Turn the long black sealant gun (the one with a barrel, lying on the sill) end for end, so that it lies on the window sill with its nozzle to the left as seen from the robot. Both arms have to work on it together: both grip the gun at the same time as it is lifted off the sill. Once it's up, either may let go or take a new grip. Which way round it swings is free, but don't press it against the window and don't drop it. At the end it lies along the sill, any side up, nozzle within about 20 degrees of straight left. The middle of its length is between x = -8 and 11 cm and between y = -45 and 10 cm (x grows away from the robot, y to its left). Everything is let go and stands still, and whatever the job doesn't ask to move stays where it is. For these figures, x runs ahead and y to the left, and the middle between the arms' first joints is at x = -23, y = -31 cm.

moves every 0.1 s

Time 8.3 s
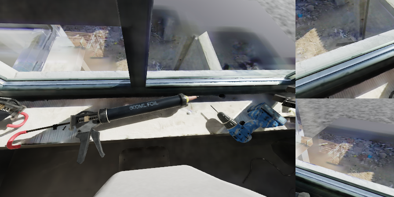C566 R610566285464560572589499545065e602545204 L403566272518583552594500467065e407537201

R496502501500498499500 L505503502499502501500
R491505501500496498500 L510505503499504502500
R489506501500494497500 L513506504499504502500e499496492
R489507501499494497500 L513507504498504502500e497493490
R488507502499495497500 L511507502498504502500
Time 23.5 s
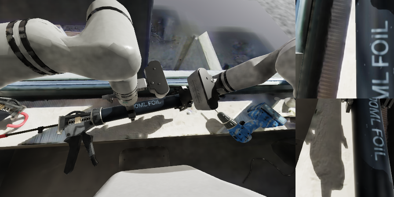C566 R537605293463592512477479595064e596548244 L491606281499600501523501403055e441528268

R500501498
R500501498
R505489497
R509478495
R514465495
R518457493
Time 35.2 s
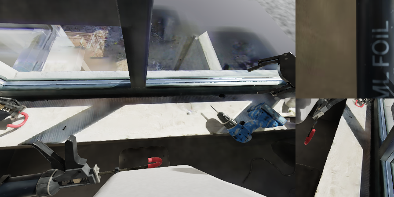C566 R580558290435576501477479595064e623517243 L401607222492573568491431572055e438506155

L508499507485501490490
L509501505482501491490
L509499506481502492490
L509499506481502494490
L510499507481502495490e434461562
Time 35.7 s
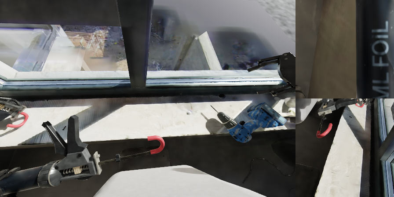C566 R580558290435576501477479595064e623517243 L406608224503591542477460588055e411486169

L510498508481502495490
L509496510482503496490
L506495513484503497490
L504495514490504498490
L507495516492503499490
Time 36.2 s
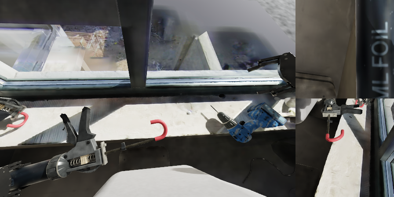C566 R580558290435576501477479595064e623517243 L410608226510598517473486595055e393476204

L511495514491502498490
L514494516492502497490
L513495515492499497490
L516496507490497496490
L520495507490498496490e500502516
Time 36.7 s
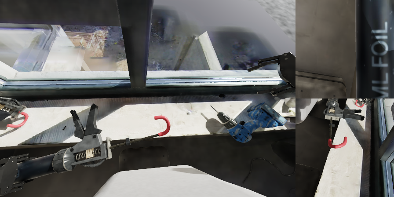C566 R580558290435576501477479595064e623517243 L414606230511599501475502597055e392474219

L524494511491498495490
L521495512494499496490
L514497510495501499490e498509505
L511497509495501500490e497512502
L511498507496501499490
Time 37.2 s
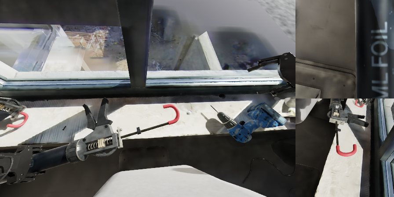C566 R580558290435576501477479595064e623517243 L423604235515598490474514596055e392478224

L511498503496501499490
L511498508498502500490
L513498511499502500490e497514504
L514498509498503501490e497516504
L513499506497503501490
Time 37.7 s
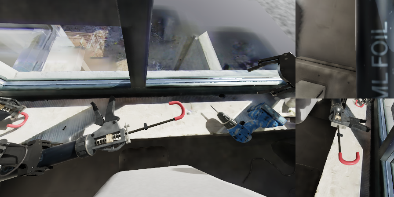C566 R580558290435576501477479595064e623517243 L429603238514598483475520595055e391483228

L513499504497504500490
L514498510499503500490
L514498510499502500490
L509499506
L509500507500502500490
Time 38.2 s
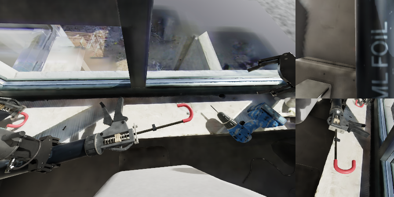C566 R580558290435576501477479595064e623517243 L434602241513597479478523595055e392487235

L510500508500503501490
L513501510500504501490
L514501511501504501490e504514514
L513501510501504501490e505513513
L513501509500504500490
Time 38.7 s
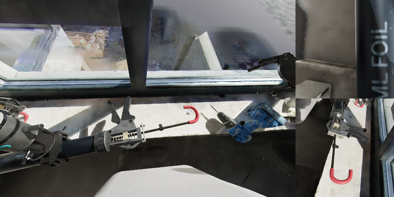C566 R580558290435576501477479595064e623517243 L440602244510597477482524595055e394492242

L513501509500504500490
L514501510500503501490
L510501507
L509502508501503500490
L509503509501503501490
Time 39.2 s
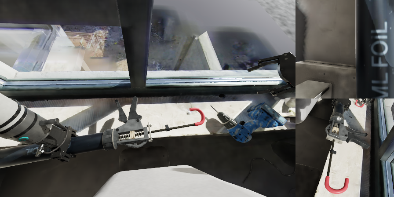C566 R580558290435576501477479595064e623517243 L445602247507597476485525596055e398496249

L512503511502504500490
L513504511502505500490
L512504510501505501490
L513504511501505501490
L514504511501504500490
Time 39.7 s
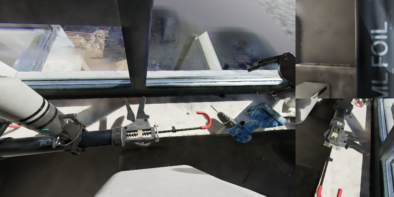C566 R580558290435576501477479595064e623517243 L452604252504597476492524597055e404500256

L513504510501504500490
L508502507501503500490
L508503507501503500490
L509506509502504500490
L512507510502505500490
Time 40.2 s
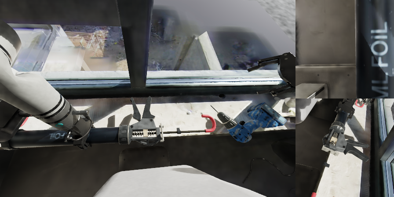C566 R580558290435576501477479595064e623517243 L456606255503597477497523597055e409503261

L512506511502504500490
L511506511502504500490
L511506511502505500490
L511507511502505500490
L512507511502505500490e512512507
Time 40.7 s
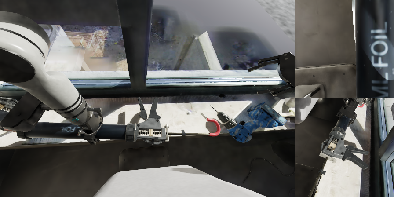C566 R580558290435576501477479595064e623517243 L461609260500598479503521598055e415506266

L508504508502503500490e507510503
L508505507502503500490
L509508508502504500490
L511509511502505500490
L511508510502504499490
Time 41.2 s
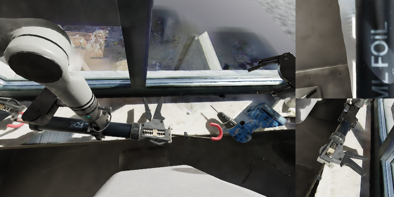C566 R580558290435576501477479595064e623517243 L465612263499598480509520598055e420510268

L509507509502504500490
L508507508502503500490
L508506509502503500490
L507506508502503499490
L506505507502503499490
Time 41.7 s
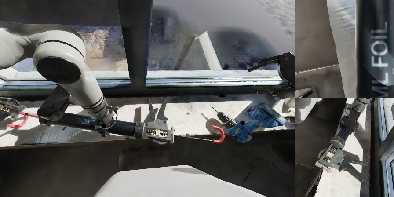C566 R580558290435576501477479595064e623517243 L469615265498598482514518597055e424512270

L506505507502503500490
L506504507502503500490
L505504507502502500490e504508499
L503504505e501509497
L502505503
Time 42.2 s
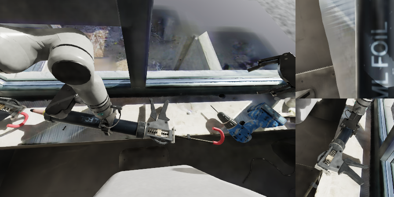C566 R580558290435576501477479595064e623517243 L470616267497598483516517597055e426515270

L501505502
L501505503
L500505503
L501504503
L501504503
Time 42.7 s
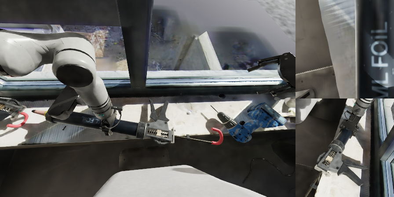C566 R580558290435576501477479595064e623517243 L470618267497598483516517597055e426516269

L501504503
L500505503
L500505503
L501504503
L501504502
